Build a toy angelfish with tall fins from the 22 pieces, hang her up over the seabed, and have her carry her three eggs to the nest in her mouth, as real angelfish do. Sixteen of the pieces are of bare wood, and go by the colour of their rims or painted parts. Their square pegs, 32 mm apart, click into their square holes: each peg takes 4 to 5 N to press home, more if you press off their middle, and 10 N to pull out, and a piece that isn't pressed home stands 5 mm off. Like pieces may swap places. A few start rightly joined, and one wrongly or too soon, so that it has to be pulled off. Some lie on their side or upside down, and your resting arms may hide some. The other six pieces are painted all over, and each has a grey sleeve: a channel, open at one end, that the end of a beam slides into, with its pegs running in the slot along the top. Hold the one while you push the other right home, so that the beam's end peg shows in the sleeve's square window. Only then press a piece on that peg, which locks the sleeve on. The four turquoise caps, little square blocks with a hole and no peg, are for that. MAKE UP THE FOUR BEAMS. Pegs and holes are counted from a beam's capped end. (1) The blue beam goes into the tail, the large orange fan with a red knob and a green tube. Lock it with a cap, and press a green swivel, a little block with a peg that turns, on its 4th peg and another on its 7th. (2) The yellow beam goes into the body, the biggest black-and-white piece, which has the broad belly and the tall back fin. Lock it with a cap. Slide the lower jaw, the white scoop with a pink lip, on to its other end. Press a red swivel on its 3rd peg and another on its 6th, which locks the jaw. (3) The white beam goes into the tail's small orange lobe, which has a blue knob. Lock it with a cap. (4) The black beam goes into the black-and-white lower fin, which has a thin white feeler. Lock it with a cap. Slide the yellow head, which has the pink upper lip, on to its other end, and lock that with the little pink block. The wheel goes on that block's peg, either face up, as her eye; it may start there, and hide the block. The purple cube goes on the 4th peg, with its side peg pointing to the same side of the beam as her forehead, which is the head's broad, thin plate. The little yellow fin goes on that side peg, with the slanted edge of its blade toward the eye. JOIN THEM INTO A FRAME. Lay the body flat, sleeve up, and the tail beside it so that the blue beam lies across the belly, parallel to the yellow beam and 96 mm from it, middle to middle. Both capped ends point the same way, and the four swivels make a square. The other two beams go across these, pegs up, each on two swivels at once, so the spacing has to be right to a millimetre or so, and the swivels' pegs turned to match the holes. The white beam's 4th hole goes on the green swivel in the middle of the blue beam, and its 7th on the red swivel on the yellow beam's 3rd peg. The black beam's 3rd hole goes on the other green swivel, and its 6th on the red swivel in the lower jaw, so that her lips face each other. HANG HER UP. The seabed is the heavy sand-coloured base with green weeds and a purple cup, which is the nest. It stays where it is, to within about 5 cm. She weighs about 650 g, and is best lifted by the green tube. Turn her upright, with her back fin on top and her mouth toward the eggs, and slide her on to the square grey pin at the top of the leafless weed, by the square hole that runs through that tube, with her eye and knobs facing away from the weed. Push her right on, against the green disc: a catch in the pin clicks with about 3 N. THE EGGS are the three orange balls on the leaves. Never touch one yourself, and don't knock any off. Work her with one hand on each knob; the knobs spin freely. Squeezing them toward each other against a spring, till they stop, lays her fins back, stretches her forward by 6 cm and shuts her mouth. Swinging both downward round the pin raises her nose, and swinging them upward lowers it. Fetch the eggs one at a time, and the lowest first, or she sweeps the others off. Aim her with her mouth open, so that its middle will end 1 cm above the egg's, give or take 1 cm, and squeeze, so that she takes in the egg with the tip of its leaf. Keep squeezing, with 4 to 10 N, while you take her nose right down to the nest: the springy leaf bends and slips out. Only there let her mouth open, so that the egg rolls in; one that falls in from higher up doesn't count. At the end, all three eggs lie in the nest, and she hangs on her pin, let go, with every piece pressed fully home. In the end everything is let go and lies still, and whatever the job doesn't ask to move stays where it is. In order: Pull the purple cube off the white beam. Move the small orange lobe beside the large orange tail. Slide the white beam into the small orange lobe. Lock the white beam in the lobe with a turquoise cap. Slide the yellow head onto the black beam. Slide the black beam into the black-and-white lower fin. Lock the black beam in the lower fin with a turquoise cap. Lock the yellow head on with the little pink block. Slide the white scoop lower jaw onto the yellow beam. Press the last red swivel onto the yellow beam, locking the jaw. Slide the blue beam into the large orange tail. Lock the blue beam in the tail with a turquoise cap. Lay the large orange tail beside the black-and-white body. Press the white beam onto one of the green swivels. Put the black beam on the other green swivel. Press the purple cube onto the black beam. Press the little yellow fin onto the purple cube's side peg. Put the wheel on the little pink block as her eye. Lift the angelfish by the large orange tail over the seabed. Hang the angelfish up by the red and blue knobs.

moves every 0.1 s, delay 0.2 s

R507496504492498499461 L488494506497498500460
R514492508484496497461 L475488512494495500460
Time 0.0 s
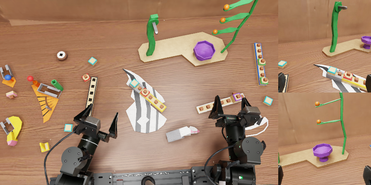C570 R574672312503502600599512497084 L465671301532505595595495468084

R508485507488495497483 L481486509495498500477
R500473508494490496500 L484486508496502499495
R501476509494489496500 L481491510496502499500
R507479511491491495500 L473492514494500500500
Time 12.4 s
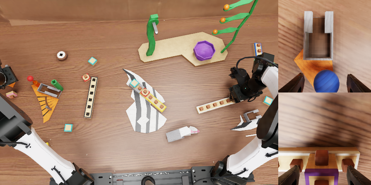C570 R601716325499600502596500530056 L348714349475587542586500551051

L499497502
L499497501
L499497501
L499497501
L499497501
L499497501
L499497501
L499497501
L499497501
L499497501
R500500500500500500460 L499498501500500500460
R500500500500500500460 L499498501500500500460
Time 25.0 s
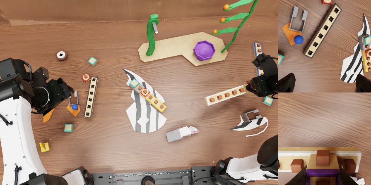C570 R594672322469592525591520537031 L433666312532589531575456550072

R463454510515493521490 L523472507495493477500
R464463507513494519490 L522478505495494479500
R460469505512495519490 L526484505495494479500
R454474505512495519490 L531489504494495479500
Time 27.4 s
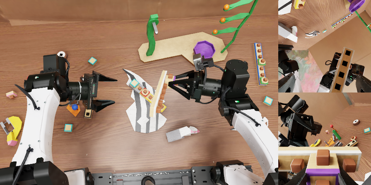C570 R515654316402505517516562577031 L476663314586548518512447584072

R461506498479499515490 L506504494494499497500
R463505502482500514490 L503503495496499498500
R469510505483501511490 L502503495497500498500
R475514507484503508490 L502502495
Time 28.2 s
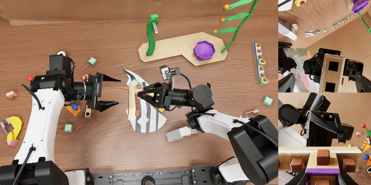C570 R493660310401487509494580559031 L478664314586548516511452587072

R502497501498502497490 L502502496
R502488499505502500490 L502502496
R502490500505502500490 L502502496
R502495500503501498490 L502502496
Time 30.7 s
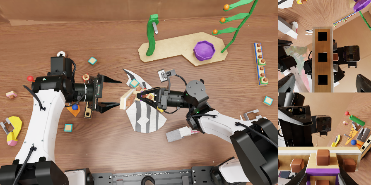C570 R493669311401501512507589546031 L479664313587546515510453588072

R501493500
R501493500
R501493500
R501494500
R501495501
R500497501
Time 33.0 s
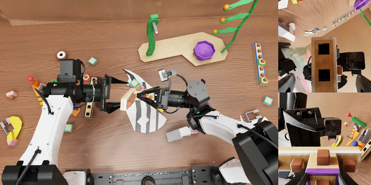C570 R493668311401500512506588547031 L485668314588544515510451587072

R500499501 L508503501
L506504500
R500499502 L504504499497499500500
R500499502 L504503500
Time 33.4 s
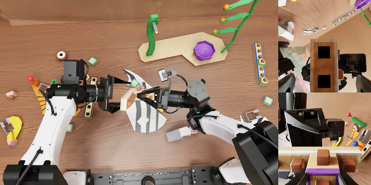C570 R493668311401500512506588547031 L487668314589543515509452587072

R500499502 L503503500
R500499502 L501503500
R500499502 L500503501
L499503501
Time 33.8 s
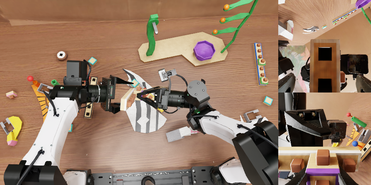C570 R493668311401500512506588547031 L489669314589543514509453588072

L499502501
L499502501
L499502501
L499502501
L499503501
L499503501
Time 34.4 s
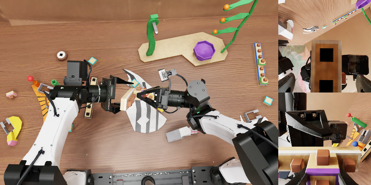C570 R493667311401500512506588548031 L489669314589543514508453588072

L499502501
L499502501
L499502501
L499502501
L499502501
L499502501500499502460
L499502501500500501460
L499501500500500501460
L500500500500500500467
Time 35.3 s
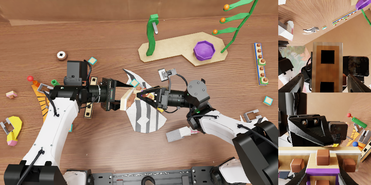C570 R493667311401500512506588548031 L489669314589544515508453588033

L500501500500500500470
L500501500500500500470
L500501500500500500470
hold
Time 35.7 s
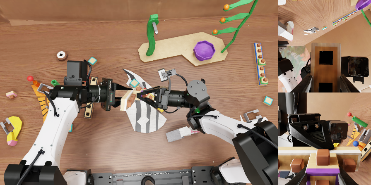C570 R493667311401500512506588548031 L489669314589544515508453588031

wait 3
R505501502500502500490 L492505505500497504490
R510501504500503500490 L484509510501494507490
R511501505500503500490 L480513514501492509490
R513502506500504500490 L477515517502491511490
R515502507500505500490 L473518520502489513490
R518502509500506500490 L468521524502487515490
R521502506500505500490 L470517520502490512490
R524502502500503500490 L471514515501492510490
R519501493 L482507505500498504490
R512502484499497499490 L494497500501504498490
R510503481498495499490 L497492501502505496490
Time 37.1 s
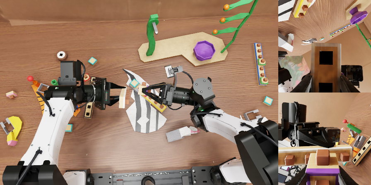C570 R498667316402499518508587549031 L482673316583552521506455589031

R510505481498495499490 L499488502503505494490
R511508480497495499490 L500485502503505492490
R511508480497495499490 L500485502502505491490
R509507481497495499490 L500487504502504492490
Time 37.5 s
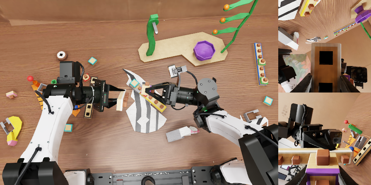C570 R501665314401498517507586550031 L482673314585550517509456589031

R506506483497495499490 L500489506503503494490
R504506484497496499490 L499490507503502495490
R504507486497497499490 L498491507503501496490
R504507486497497499490 L498492507502500496490
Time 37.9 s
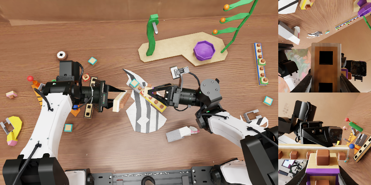C570 R502665313401498515506586550031 L482672313587547514510455589031

R504507487497497499490 L498492507502500497490
R504507487497497499490 L498492506501500497490
R504507487497498499490 L498492506501500497490
R503507487497498499490 L498492507501500497490
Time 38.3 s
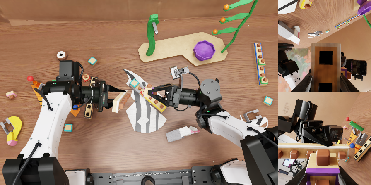C570 R502665313401498514506586550031 L482671313587547514511454588031

R503507487497498499490 L498492507501500497490
R503507487497498499490 L498493507501500497490
R503507487497498499490 L498493507501500497490
R503507487497498499490 L498493507501500497490
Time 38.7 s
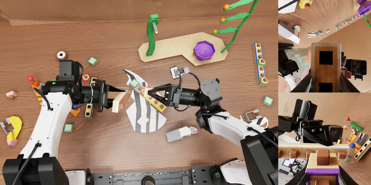C570 R502665313401498514506586550031 L482671313587547514511454588031

R502506490497498499490 L498493507501499497490
R501504494498498499490 L498493507501499497490
R501502496 L498494506500500497490
R501501497 L498494506500500497490
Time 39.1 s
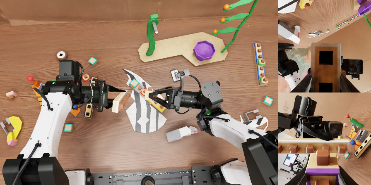C570 R503666310401499513506587548031 L482671313587547514511454588031

R501501498 L498493507501499497490
R501502498 L498493507501499497490
R501502498 L498494506500499496490
R501502498 L498494506500500497490
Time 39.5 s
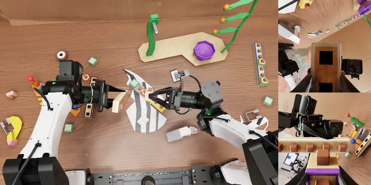C570 R503667310401500512506587548031 L482671313587547513511454588031

R501502499 L498494506500500497490
R501502499 L498493507501499497490
R501502499 L498493507501499497490
R501502499 L498493506500499497490
R501502499 L498493506500499497490
L498493506500500497490
R501502499 L498494506500499497490
L498493507501499497490
L498493506500499497490
L498493506501499497490
L498493506501499497490
L498493506501499497490
L498493506500499497490
L498493506500500497490
L498494506501500497490
L498494506501500497490
L498496505
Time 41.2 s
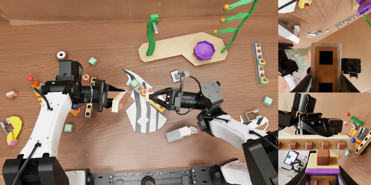C570 R503667310401500512506588548031 L482671314587546514510454588031

L499496505
L499496505
L499496504
L499496504
L499496504
L499496505
L499496504
L499497504
L499497504
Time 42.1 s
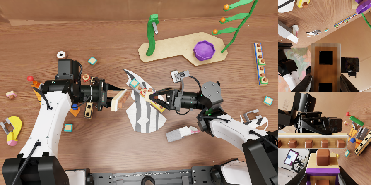C570 R503667310401500512506588548031 L482670314588546514510453588031

L499497503
L499497503
L499497503
L499497503
L499497503
L499498503
L499499502
hold
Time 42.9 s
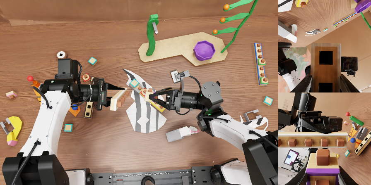C570 R503667310401500512506588548031 L482670315588545514510453588031

hold
hold
R513494499497502494490
R525488499494504487490
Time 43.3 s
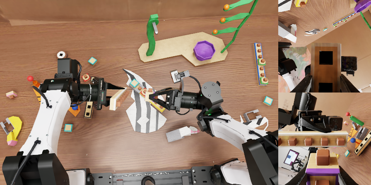C570 R504669309401503513508590544031 L482670315589544514510453588031

R535476499502503485490
R536465503513501485490
R524470505518498490490
R524476506518497489490
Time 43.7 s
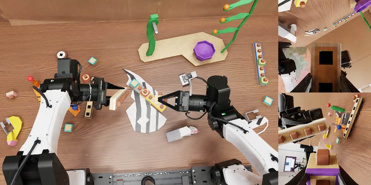C570 R515670307405525517528594521031 L482670315589544514509453588031

R530482504511498486490
R524482507513498489490
R526483512516497487490
R533491509508499483490
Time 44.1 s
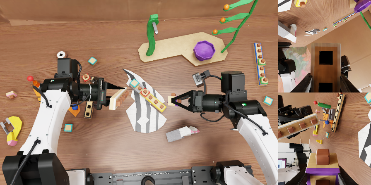C570 R525666306409536518540589522031 L482670315589544514509453588031

R528494511508499485490
R530495513510498483490
R536497510505499481490
R530498511504499484490
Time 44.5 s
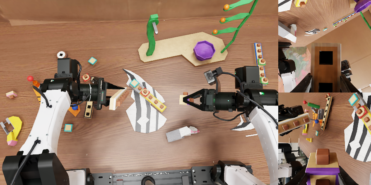C570 R534665305415549518552583520031 L482670315589544514509453588031

R533503511504499483490
R537507508500501481490
R531506508500501484490
R530514508499501482490
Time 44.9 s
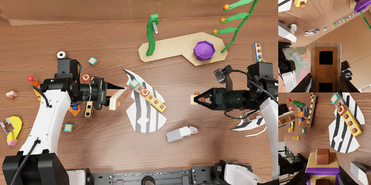C570 R547666306426565520567572516031 L482670315589544514509453588031

R531522506497502481490
R525519506496502484490
R521527505494502483490
R519535506493504482490
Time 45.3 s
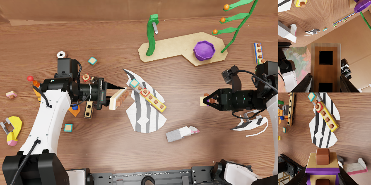C570 R554671306437575519578562513031 L482670315589544514509453588031

R515532504493504485490
R510538499489505485490
R507543501489506483490
R505537500490506486490
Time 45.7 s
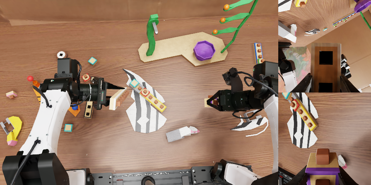C570 R559680307451585519587548510031 L482670315589544514509453588031

R505539498489507484490
R505542500490508482490
R504536500490507485490
R506539498489509483490
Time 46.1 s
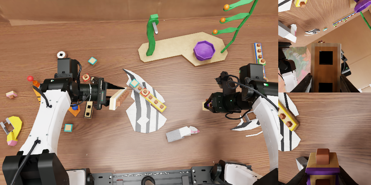C570 R559691307466593515594534505031 L482670315589544514509453588031

R506542501491509481490
R505536499491507484490
R507535498491508483490
R507533501493508483490
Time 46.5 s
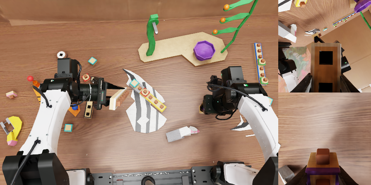C570 R559703306483598507598517497031 L482670315589544514509453588031

R505533500493507484490
R506528499495506488490
R505524501497504492490
R504521501498503494490
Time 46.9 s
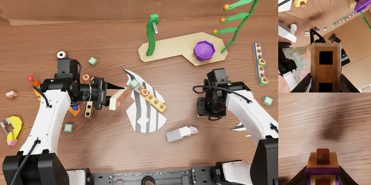C570 R560712306495600503600505492031 L482670315589544514509453588031

R502519499498502496490
R501517499498501497490
R500515499499501497490
R500515500498501497490
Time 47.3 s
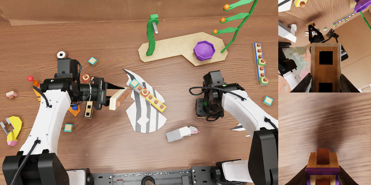C570 R561715307497600503599503490031 L482670315589544514509453588031

R500515499498501497490
R500515500
R500512499
R500510499
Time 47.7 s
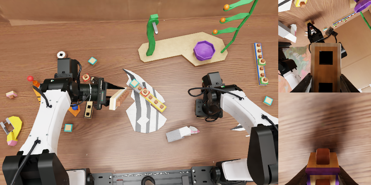C570 R561718307497600503599503490031 L482670315589544514509453588031

R499508499
R499507500
R499507499
R500507500
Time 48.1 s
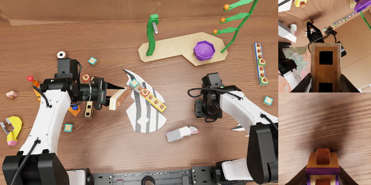C570 R561719306498600503599503490031 L482670315589544514509453588031

R500507500
R500507500
R500507500
R500507500
R500505500
R500504500
R500504500
R500504500
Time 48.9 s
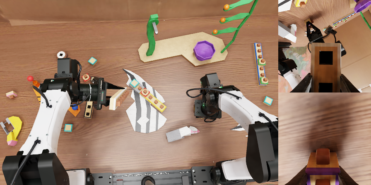C570 R561720306499600503599501490031 L482670315589544514509453588031

R500504500
R500504500
R500504500
R500504500
R500504500
R500504500
R500504500
R500504500499500500527
R500504500499500500528
R500504499499500500522
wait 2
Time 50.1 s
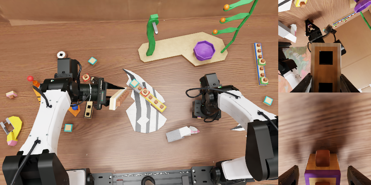C570 R561721306499600502599501490057 L482670315589544514509453588031

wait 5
R499485504502499500500 L508498503501499499490
R499470508505498501500 L516496506502499497490
R498456514508497502500 L522495505501499496490
R497459523511497502500 L518498495496500496490
R497460522515492503520 L523507495496500495490
